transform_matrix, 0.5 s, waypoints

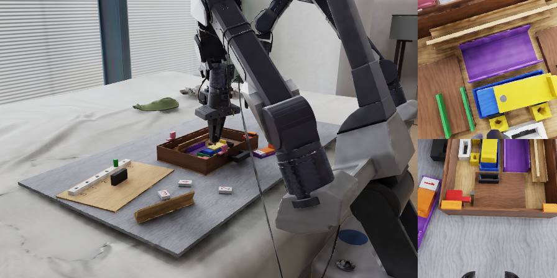R 338 -160 129, 1 26 -97, 100 -2 0, 23. L 321 67 88, 12 -4 -99, -31 -95 0, 12. Camera -256 941 436, 54 -78 -32, -82 -57 0
right matrix: 0.019 1.000 0.008 0.338 0.966 -0.020 0.256 -0.160 0.256 0.003 -0.967 0.129; gripper: 0.023
left matrix: 0.944 -0.306 0.124 0.321 -0.303 -0.952 -0.041 0.067 0.131 0.001 -0.991 0.088; gripper: 0.012

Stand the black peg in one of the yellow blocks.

right matrix: 0.004 1.000 0.006 0.338 0.965 -0.006 0.262 -0.160 0.262 0.005 -0.965 0.129; gripper: 0.022
left matrix: 0.943 -0.307 0.125 0.319 -0.305 -0.952 -0.041 0.062 0.132 0.001 -0.991 0.072; gripper: 0.000
